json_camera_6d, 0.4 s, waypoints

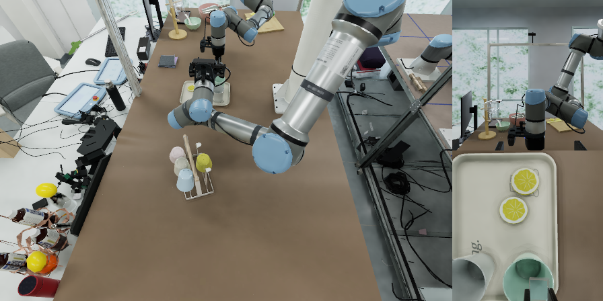R -45 -489 1398, -1 57 82, 6 -82 56, 23. L -72 -384 971, 5 -82 57, 100 5 -2, 83. Camera 1013, 1 -57 -82
{"right": {"position": [-0.045, -0.489, 1.398], "rotation": [-0.998, -0.057, 0.031, 0.065, -0.823, 0.565], "gripper": 0.023}, "left": {"position": [-0.072, -0.384, 0.971], "rotation": [0.009, -0.570, -0.822, 0.999, 0.047, -0.021], "gripper": 0.083}}

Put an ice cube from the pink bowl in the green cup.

{"right": {"position": [-0.045, -0.475, 1.398], "rotation": [-0.998, -0.057, 0.032, 0.065, -0.822, 0.566], "gripper": 0.000}, "left": {"position": [-0.073, -0.383, 0.970], "rotation": [0.006, -0.572, -0.820, 0.998, 0.049, -0.027], "gripper": 0.082}}
